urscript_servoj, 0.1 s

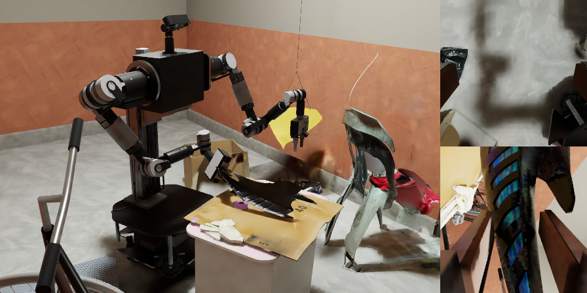R joints 117 -113 -158 -66 -70 106 -35, 407 -109 131, 82 -56 -9, 34 36 87, 28. L joints -114 -86 106 -108 -12 129 -21, 491 469 120, 1 1 -100, 0 -100 -1, 74. Camera 1332 -1541 902, -53 78 -34, 83 56 0
servoj([2.0480, -1.9769, -2.7586, -1.1595, -1.2144, 1.8504, -0.6192]) # right
rq_move(157) # right
servoj([-1.9969, -1.5007, 1.8454, -1.8806, -0.2098, 2.2531, -0.3614]) # left
rq_move(0) # left

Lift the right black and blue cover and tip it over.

servoj([1.9797, -1.9664, -2.7123, -1.1486, -1.3408, 1.7520, -0.7227]) # right
rq_move(255) # right
